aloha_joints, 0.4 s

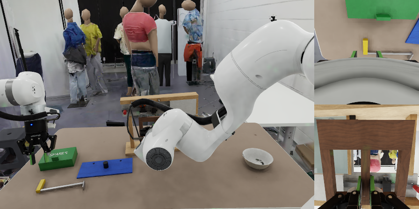R joints 7 6 46 -132 -113 124 -40, 513 -12 166, 97 1 -24, -1 100 1, 17. L joints -12 -4 18 -129 -1 104 -4, 408 454 95, -35 -6 -93, 19 -98 0, 47. Camera -268 -27 581, 93 1 -37, -1 -100 -4
[-0.206, -0.065, 0.319, -2.246, -0.015, 1.819, -0.070, 0.53, 0.115, 0.112, 0.802, -2.311, -1.968, 2.157, -0.705, 0.19]

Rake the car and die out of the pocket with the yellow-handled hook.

[-0.202, -0.047, 0.324, -2.296, -0.020, 1.877, -0.059, 0.53, 0.050, -0.130, 0.738, -2.396, -1.535, 2.487, -0.969, 0.00]
